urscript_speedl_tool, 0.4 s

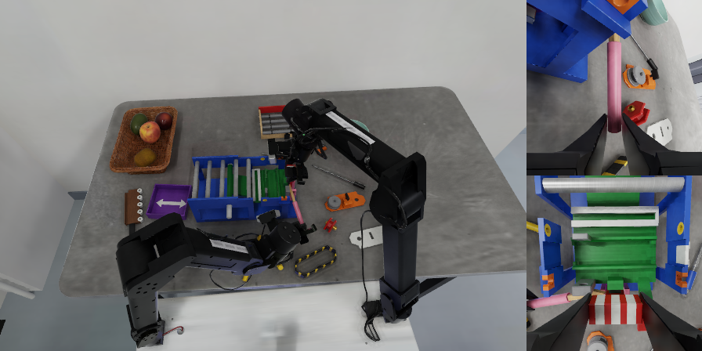R 64 722 506, -24 97 0, -3 -1 100, 48. L 98 802 370, 52 54 66, 72 -69 0, 13. Camera 865, -1 82 57, 100 1 0

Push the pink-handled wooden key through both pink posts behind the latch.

speedl(in_tool([0.001, -0.005, 0.000, 0.02, -0.01, 0.00]), a=5) # right
rq_move(247) # right
speedl(in_tool([0.006, -0.001, 0.009, 0.00, 0.00, 0.00]), a=5) # left
rq_move(255) # left
